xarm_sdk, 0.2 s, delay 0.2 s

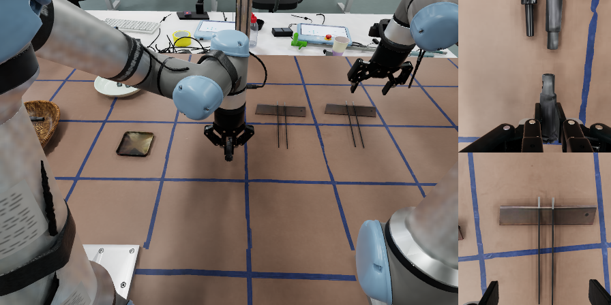R 544 -362 143, 12 -1 -99, -9 -100 0, 89. L 383 48 53, 0 0 -100, 3 -100 0, 17. Camera -90 41 591, 65 1 -76, 2 -100 1
right.set_servo_cartesian([544.0, -362.3, 143.3, -179.8, -7.0, -4.9])
right.set_gripper_position(850)
left.set_servo_cartesian([383.1, 47.5, 53.3, 180.0, -0.1, 1.5])
left.set_gripper_position(162)

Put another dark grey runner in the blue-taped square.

right.set_servo_cartesian([544.0, -362.4, 143.2, -179.8, -7.0, -4.9])
left.set_servo_cartesian([379.6, 42.7, 45.9, 180.0, -0.1, 0.5])
left.set_gripper_position(4)
